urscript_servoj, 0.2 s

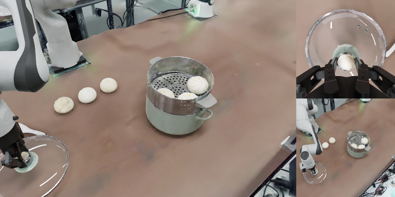R joints -25 27 -6 -110 4 136 31, 535 -322 123, -1 1 -100, -94 33 1, 41. Camera 1017 -219 718, -55 42 -72, 59 80 1
servoj([-0.4429, 0.4628, -0.1057, -1.9190, 0.0716, 2.3665, 0.5344])
rq_move(133)

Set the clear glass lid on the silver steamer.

servoj([-0.4290, 0.4472, -0.1028, -1.9253, 0.0668, 2.3569, 0.5552])
rq_move(254)
